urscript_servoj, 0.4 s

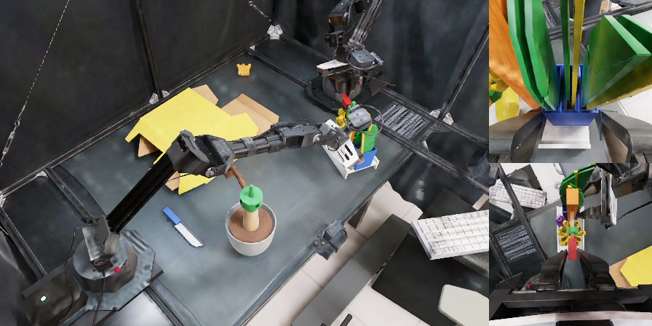R joints 9 -42 51 25 67 -65, -107 -296 170, -42 18 -89, 40 91 0, 18. L joints -16 52 -37 -7 28 11, -225 -219 77, -29 -68 -68, -92 40 -1, 50. Camera -510 512 918, 45 -44 -78, -71 -71 0
servoj([0.1546, -0.7374, 0.8964, 0.4292, 1.1748, -1.1370]) # right
rq_move(184) # right
servoj([-0.2758, 0.9045, -0.6492, -0.1231, 0.4908, 0.1987]) # left
rq_move(51) # left

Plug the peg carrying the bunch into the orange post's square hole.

servoj([0.1518, -0.7434, 0.9006, 0.4369, 1.1709, -1.1420]) # right
rq_move(117) # right
servoj([-0.2727, 0.9122, -0.6551, -0.1364, 0.5000, 0.2070]) # left
rq_move(0) # left
